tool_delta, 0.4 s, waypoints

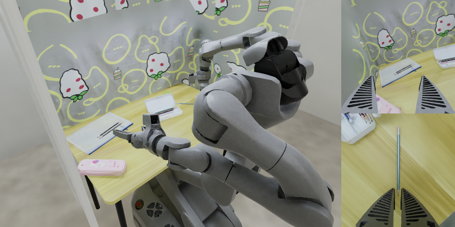R 206 750 1225, 0 100 -1, 7 1 100, 16. L -174 561 697, -59 34 73, 81 28 52, 119. Camera 765, 0 56 83, 100 0 0

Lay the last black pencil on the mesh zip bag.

R502500498499501500501 L500500500500500500499
